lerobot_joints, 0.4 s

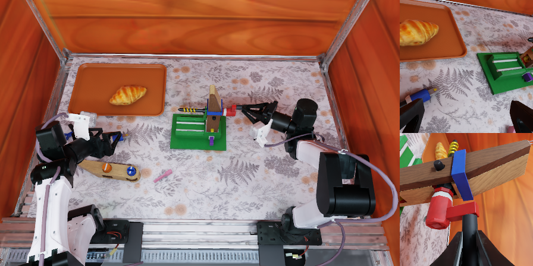R joints 0 87 34 40 -62 -91, 357 -163 194, 47 88 -12, 23 1 97, 14. L joints 17 45 31 -25 43 5, 265 267 188, 73 -49 -48, -34 -87 36, 75. Camera -146 5 957, 48 -2 -88, 0 -100 3
{"right_j1.pos": 0.3, "right_j2.pos": 87.5, "right_j3.pos": 33.9, "right_j4.pos": 39.9, "right_j5.pos": -62.4, "right_j6.pos": -90.7, "right_grip.pos": 15, "left_j1.pos": 16.6, "left_j2.pos": 45.4, "left_j3.pos": 31.2, "left_j4.pos": -25.4, "left_j5.pos": 42.7, "left_j6.pos": 5.3, "left_grip.pos": 83}

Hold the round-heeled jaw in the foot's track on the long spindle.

{"right_j1.pos": 0.3, "right_j2.pos": 87.5, "right_j3.pos": 33.9, "right_j4.pos": 39.8, "right_j5.pos": -62.4, "right_j6.pos": -90.7, "right_grip.pos": 0, "left_j1.pos": 8.3, "left_j2.pos": 44.6, "left_j3.pos": 35.9, "left_j4.pos": -37.0, "left_j5.pos": 24.3, "left_j6.pos": -16.5, "left_grip.pos": 83}
